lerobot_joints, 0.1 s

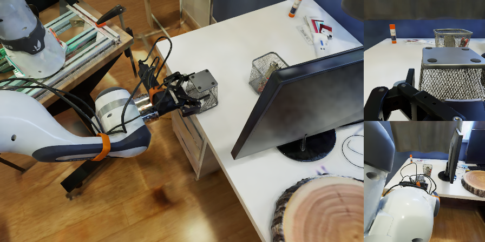R joints -57 80 47 -131 82 140 -10, 441 281 79, 36 93 0, 93 -36 0, 88. Camera 680 -92 681, -30 35 -89, 75 67 1
{"j1.pos": -57.1, "j2.pos": 79.7, "j3.pos": 47.5, "j4.pos": -130.8, "j5.pos": 81.6, "j6.pos": 140.4, "j7.pos": -10.4, "grip.pos": 100}

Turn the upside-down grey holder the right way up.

{"j1.pos": -57.1, "j2.pos": 79.6, "j3.pos": 47.4, "j4.pos": -130.9, "j5.pos": 81.6, "j6.pos": 140.3, "j7.pos": -10.4, "grip.pos": 95}
